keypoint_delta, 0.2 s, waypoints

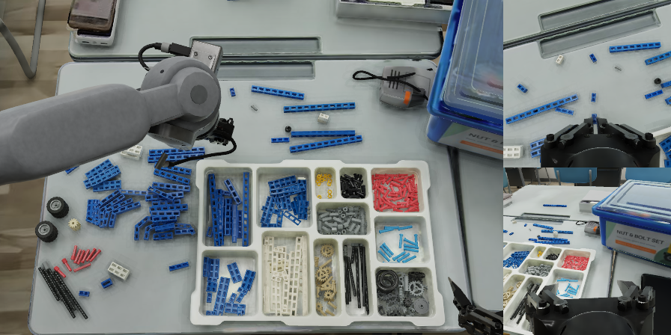R 318 859 193, -23 56 79, 96 2 26, 88. L -65 956 445, 8 96 26, 97 -1 -26, 5. Camera 997, 0 93 38, 100 0 0

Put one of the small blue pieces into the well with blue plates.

L501491502494499505504499502
